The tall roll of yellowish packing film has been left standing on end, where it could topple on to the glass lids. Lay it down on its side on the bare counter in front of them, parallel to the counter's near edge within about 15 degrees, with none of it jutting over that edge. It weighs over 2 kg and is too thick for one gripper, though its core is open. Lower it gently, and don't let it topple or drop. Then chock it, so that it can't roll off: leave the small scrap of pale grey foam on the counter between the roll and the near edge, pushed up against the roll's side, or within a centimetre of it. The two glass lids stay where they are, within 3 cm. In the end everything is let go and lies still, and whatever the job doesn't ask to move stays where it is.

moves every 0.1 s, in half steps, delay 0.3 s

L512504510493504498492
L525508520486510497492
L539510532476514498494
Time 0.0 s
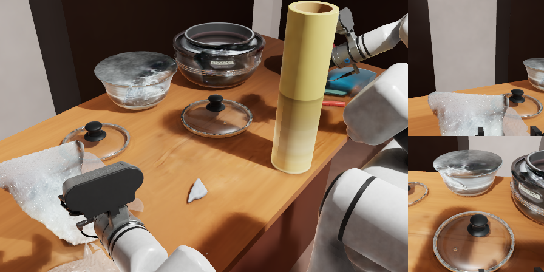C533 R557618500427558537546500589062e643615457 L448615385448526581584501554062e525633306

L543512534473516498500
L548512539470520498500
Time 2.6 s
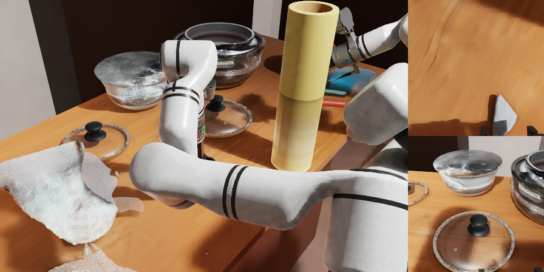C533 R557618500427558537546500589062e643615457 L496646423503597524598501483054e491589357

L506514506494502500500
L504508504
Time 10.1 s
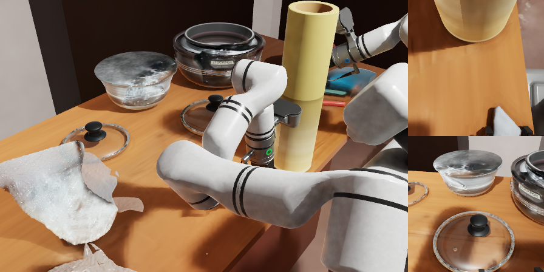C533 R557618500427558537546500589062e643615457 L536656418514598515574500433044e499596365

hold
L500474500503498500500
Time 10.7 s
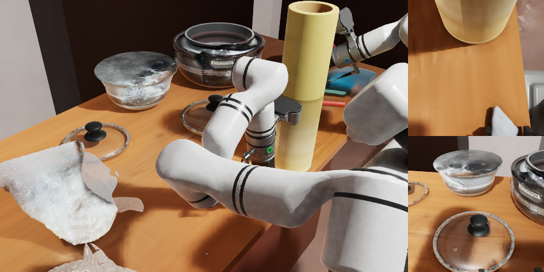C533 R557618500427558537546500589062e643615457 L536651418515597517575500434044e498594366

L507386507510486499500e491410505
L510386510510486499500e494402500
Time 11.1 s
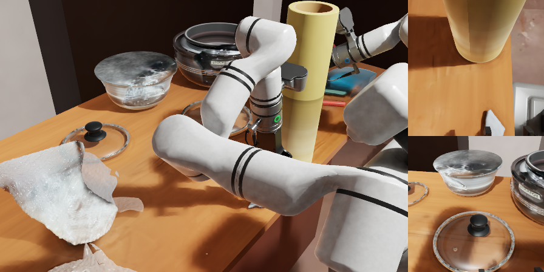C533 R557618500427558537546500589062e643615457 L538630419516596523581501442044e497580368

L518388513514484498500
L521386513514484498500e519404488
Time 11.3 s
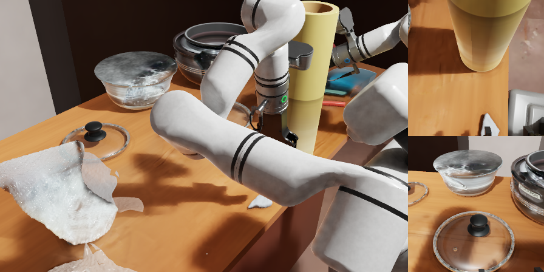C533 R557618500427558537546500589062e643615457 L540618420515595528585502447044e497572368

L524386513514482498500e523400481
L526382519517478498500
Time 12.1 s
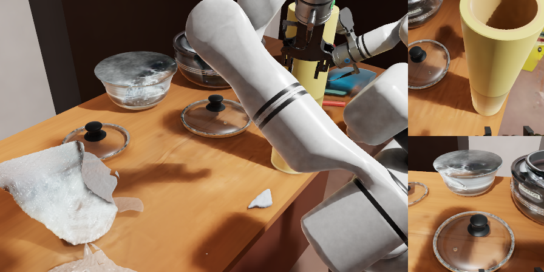C533 R557618500427558537546500589062e643615457 L550575427510587549597504474044e511539365

L565410543517478495500
L554446534513486496500
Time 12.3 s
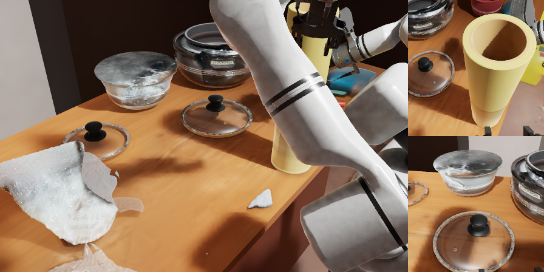C533 R557618500427558537546500589062e643615457 L554564430507583555598503483044e518532364

L540478522507494499500
L521494516503496500500
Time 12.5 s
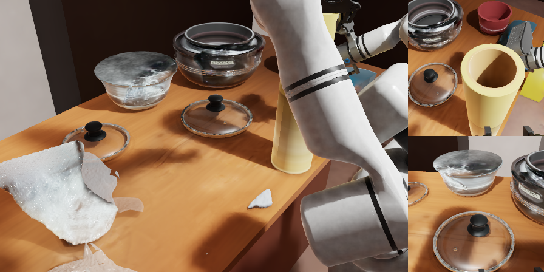C533 R557618500427558537546500589062e643615457 L559555435504580560600501492044e527527364

L518496513501496499500
L515496510
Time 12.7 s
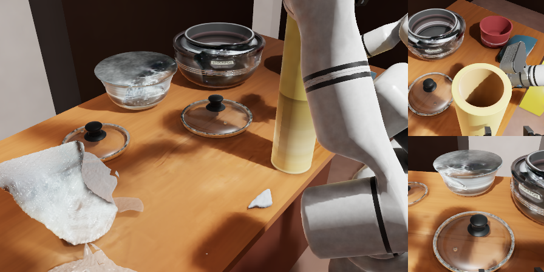C533 R557618500427558537546500589062e643615457 L564552437503578563600501494044e533525364

L512496510501496499500
L512496510
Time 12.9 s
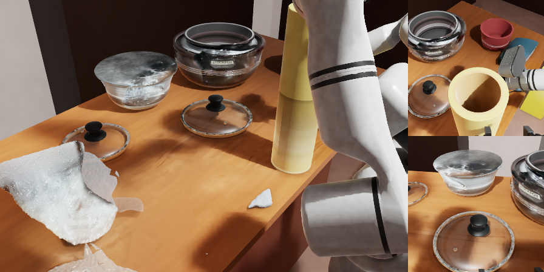C533 R557618500427558537546500589062e643615457 L565551438502578563600501495044e535525364

L512496510
L511498509503498500500
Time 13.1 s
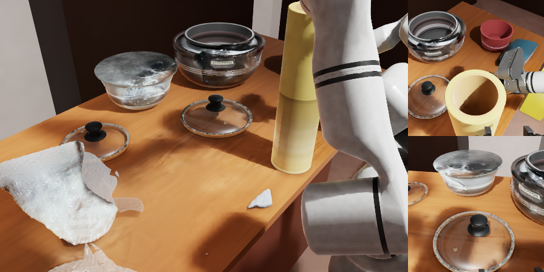C533 R557618500427558537546500589062e643615457 L566551439502577563600500497044e537525364

L507500504e503496494
hold
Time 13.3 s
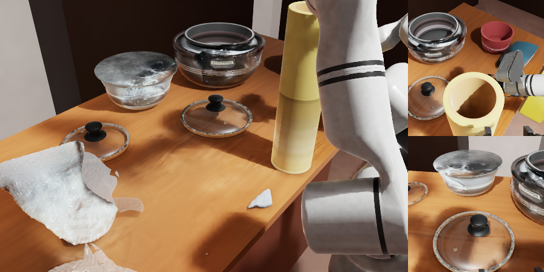C533 R557618500427558537546500589062e643615457 L568551441502577564600500497044e539525365

L500496500
hold
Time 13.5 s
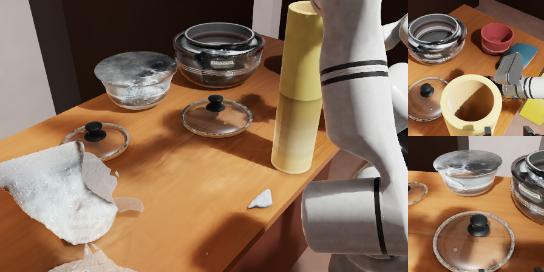C533 R557618500427558537546500589062e643615457 L568551441501577564600500498044e539525364

hold
hold
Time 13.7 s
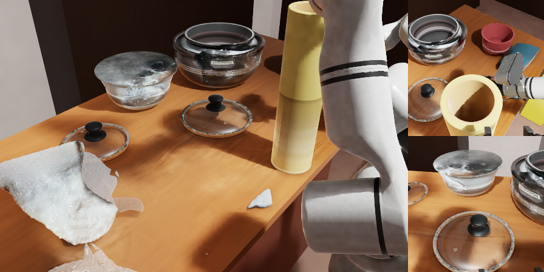C533 R557618500427558537546500589062e643615457 L568551441501576564600500498044e539524364

hold
L500506517
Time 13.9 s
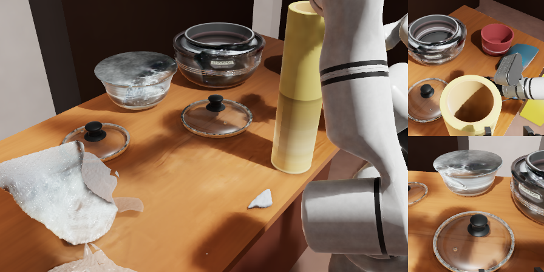C533 R557618500427558537546500589062e643615457 L568551441501576565600500498044e539524364

L499512537
L500526552
L503532555
L501524535
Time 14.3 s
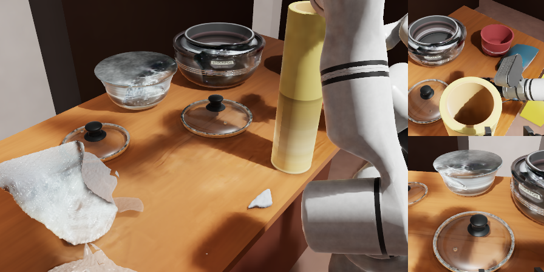C533 R557618500427558537546500589062e643615457 L568551445501576565600500498044e540525365

L498526527
L498528527
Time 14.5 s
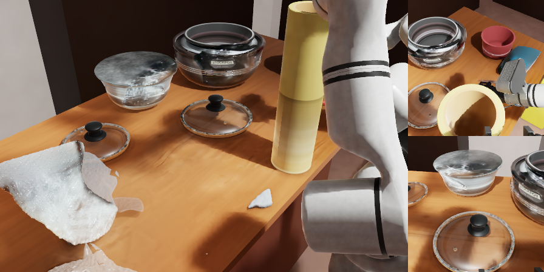C533 R557618500427558537546500589062e643615457 L569554450501576565600500497044e542527367

L498530527
L498524521
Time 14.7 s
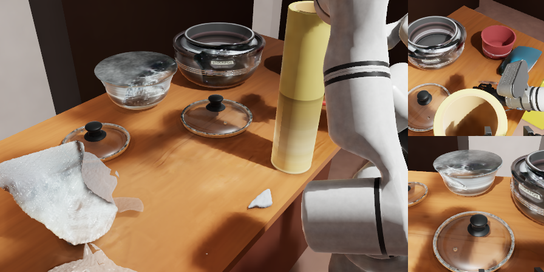C533 R557618500427558537546500589062e643615457 L569556453502576565600500498044e542528369

L498522516
L497520511
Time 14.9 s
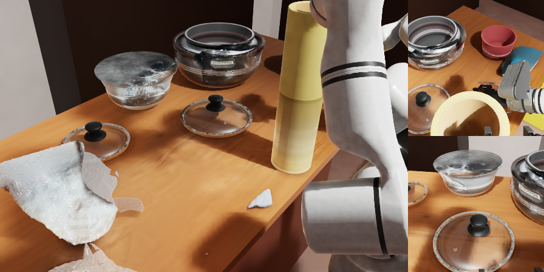C533 R557618500427558537546500589062e643615457 L569559455501576565600500498044e542529371

L497518508
L497516508
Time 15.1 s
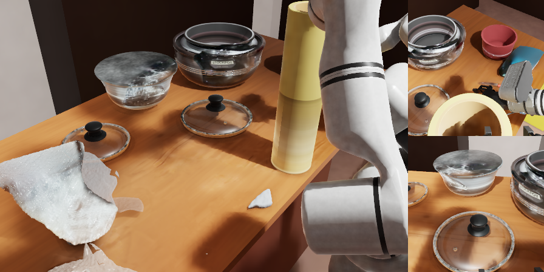C533 R557618500427558537546500589062e643615457 L569561457501576565600500498044e541530372

L497514508
L497516508
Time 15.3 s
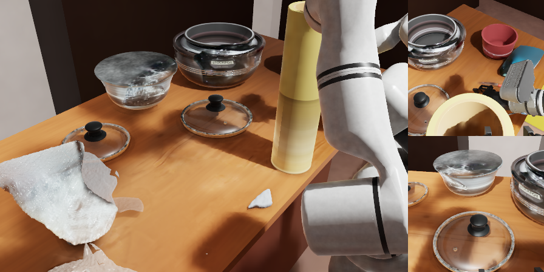C533 R557618500427558537546500589062e643615457 L569562458501576565600500498044e540531372

L498512507
L498506504
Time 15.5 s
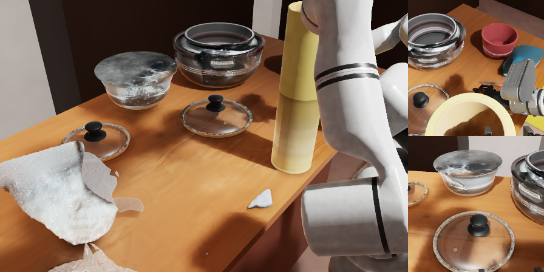C533 R557618500427558537546500589062e643615457 L569563458501576565600500498044e540532373

hold
hold
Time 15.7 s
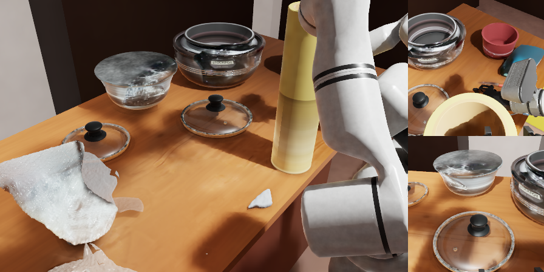C533 R557618500427558537546500589062e643615457 L569565459501576565600500498044e539532373

hold
hold
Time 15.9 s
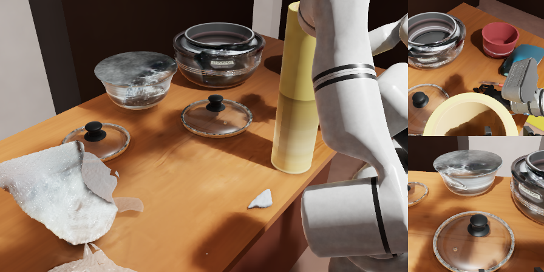C533 R557618500427558537546500589062e643615457 L568565459501576564600500498044e539532373

R500500500500500500460 L500500500500500500460
R500500500500500500460 L500500500500500500460
R500500500500500500463 L500500500500500500468
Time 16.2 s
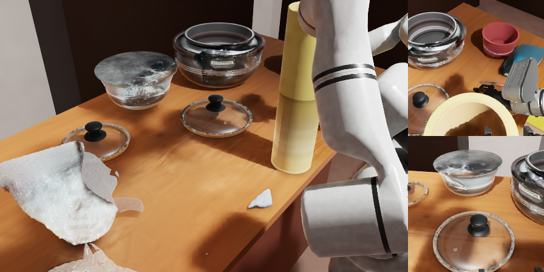C533 R557618500427558537546500589062e643615457 L568565459501576564600500498044e539532373

R500500500500500500483 L501500499500500500485
R500500500500500500493 L501500499500500500485
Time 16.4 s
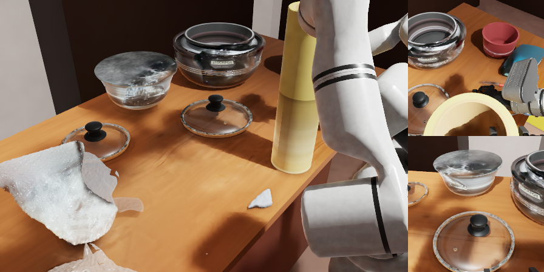C533 R557618500427558537546500589030e643615457 L568565459501576565600500498016e539532373

L501500499500500500485
hold
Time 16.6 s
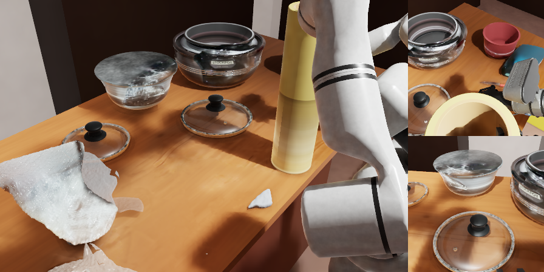C533 R557618500427558537546500589014e643615457 L568565459501576564600500498016e539532373

hold
L500502500
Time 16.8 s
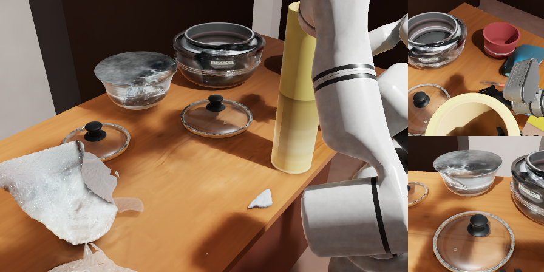C533 R557618500427558537546500589013e643615457 L568565459501576565600500498016e539532373

L500504500
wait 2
L487500501499500496490
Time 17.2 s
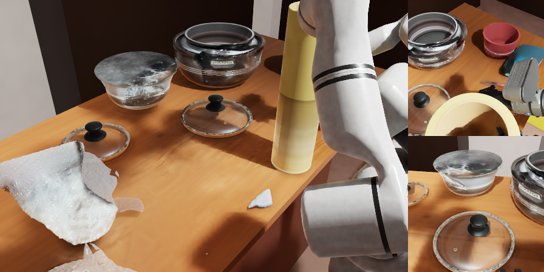C533 R557618500427558537546500589013e643615457 L568565459501576565600500498016e539532373

L474498502499500493490
L450492503499498484490
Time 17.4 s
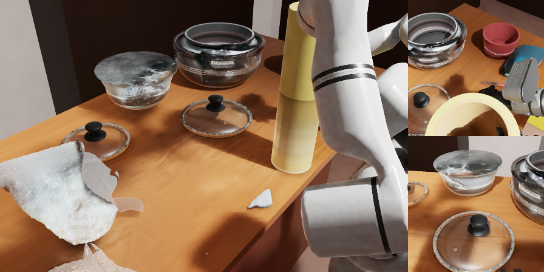C533 R557618500427558537546500589013e643615457 L568565459501576565600500498016e539533373

L431490502499496479490
L416490505501490477490
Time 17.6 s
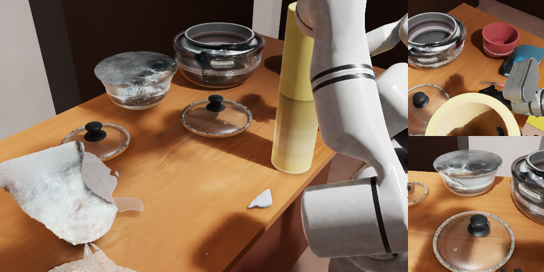C533 R557618500427558537546500589013e643615457 L567565459503576564600498497016e536533373

L415492506499486479490
L428496505499486482490
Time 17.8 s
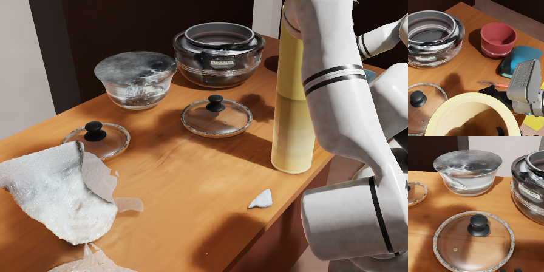C533 R557618500427558537546500589013e643615457 L562564459509576564600491497016e531534372

L426498501502480482490
L422500497502476482490
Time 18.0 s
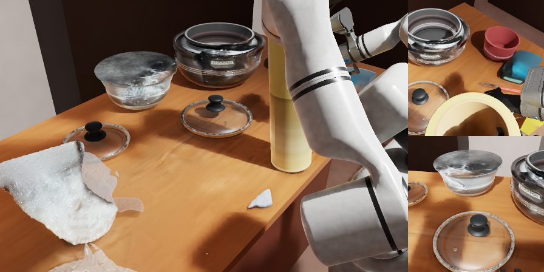C533 R557618500427558537546500589013e643615457 L554562460512575565599484501016e525535371

L444502496502484487490
L446504490502480487490
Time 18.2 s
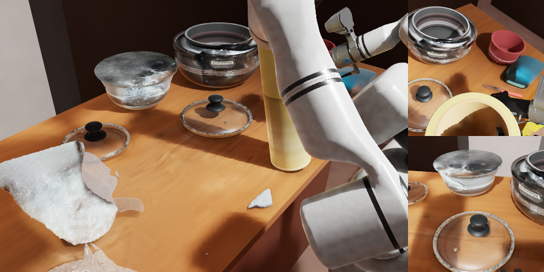C533 R557618500427558537546500589013e643615457 L548562460513574566597477507016e520536370

L441506484503474483490
R509504495496502496500 L431508477505472482490
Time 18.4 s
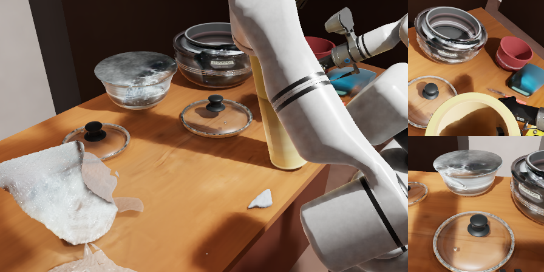C533 R557618500427558537546500589013e643615457 L542562459512573567595472513016e516537368

R516508488492504488500 L434510471506472483490
R526510478488504481500 L439512464505472485490
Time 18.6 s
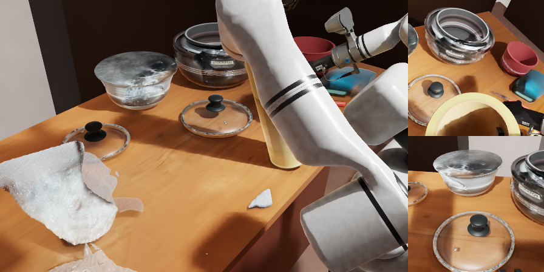C533 R557618500427558537546500589013e643615457 L537562458510572569592466522016e511539365

R533512471484504477500 L443512460506470486490
R540514467482506473500 L449514452507470485490
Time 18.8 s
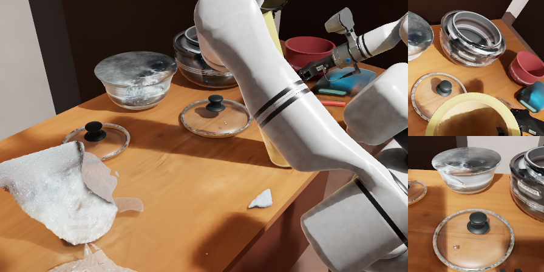C533 R559620499430562536548502588013e643613458 L530563455508570571586460530016e505541361

R543516464480506470500 L453516448509472486490e452532446
R543516462480506470500 L456518442510474488490e455534444
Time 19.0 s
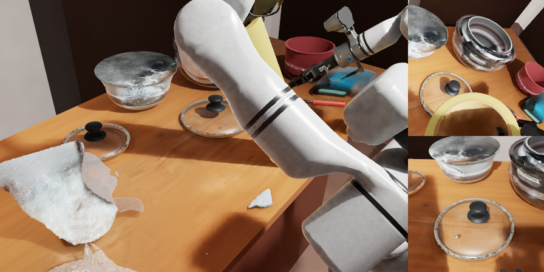C533 R562621496436569533549504587013e643608462 L525565451504568573580454539016e500543356

R542516460481508471500e508428523 L460520441512474486490
R525508477489504483500e522442512 L473512463507484493490
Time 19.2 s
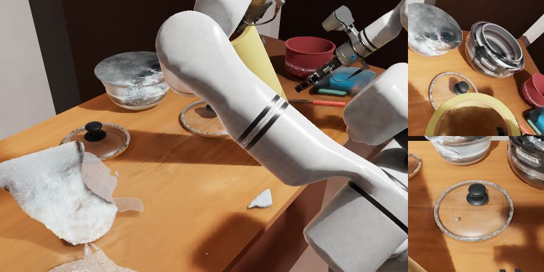C533 R566623492445578529552506585013e642602465 L521566445500566575572448546016e495545351

R525506479491504484500 L477514461509486495490
R531516465484506480500 L477516450512482489490
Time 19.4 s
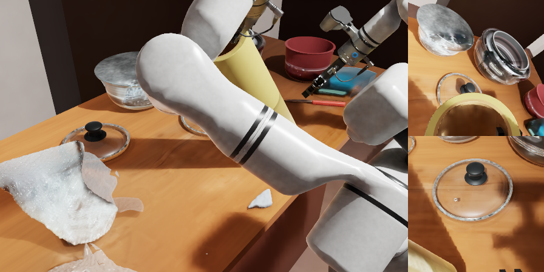C533 R571626487454586523555507583013e642596468 L517568439497563577565442550016e492548346

R525512468488502481500e507452507 L477516456512484492490
R521510467489504483500e510446504 L474518458512488492490
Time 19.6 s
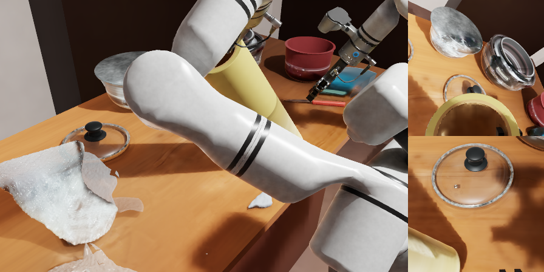C533 R573627486459589521557507582013e643591469 L515570436494562578561440552016e489550340

R524514461486508480500 L473522451514488489490
R522514460486504483500 L469524450513486488490
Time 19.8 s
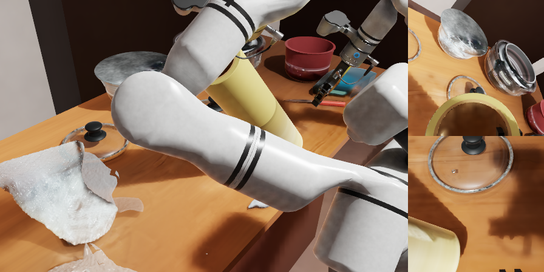C533 R576629481465592516558508581013e643587470 L513572430492560580555436554016e487552334

R515516449488502484500e493462504 L464528457514492489490
R512522437486504483500e490458504 L460530461519496488490
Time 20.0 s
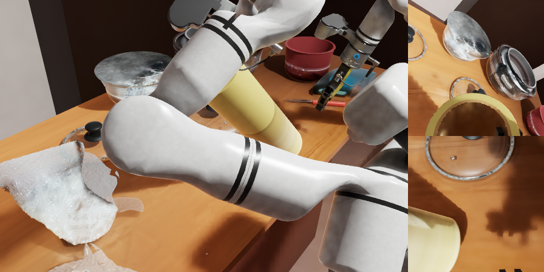C533 R578630477473595512562507578013e642583470 L511575425491556582550431553016e485556328

R507518438489504486500 L456534462519496485490
R496516438493502490500 L456536465517496483490
